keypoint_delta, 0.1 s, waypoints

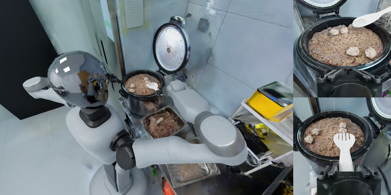R 87 666 685, -22 71 67, 95 0 31, 34. L -207 730 868, 79 61 11, 14 1 -99, 0. Camera 1019, 0 73 69, 100 0 0

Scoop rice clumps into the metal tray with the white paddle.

R497526504529500510464500489 L498504500499504495498504504
